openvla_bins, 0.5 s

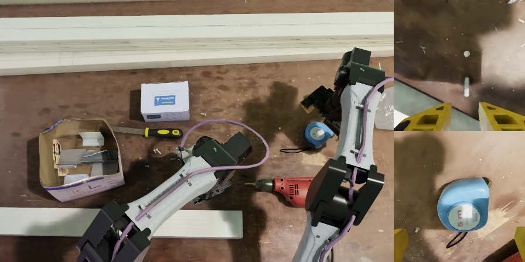R 329 -19 984, 1 35 94, 64 72 -27, 94. L 11 148 952, -12 35 93, 88 -40 26, 24. Camera 995, 0 -36 -93

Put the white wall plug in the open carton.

128 128 128 128 128 128 255 129 134 136 103 150 119 64
